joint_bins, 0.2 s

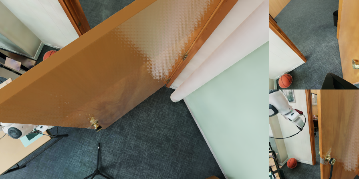R joints -8 -42 -31 -143 11 125 2, 371 -227 208, 50 25 -83, 10 -97 -24, 0. Camera 684 -668 1527, 12 16 -98, 79 -61 0

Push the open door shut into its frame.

137 131 102 149 138 121 106 0
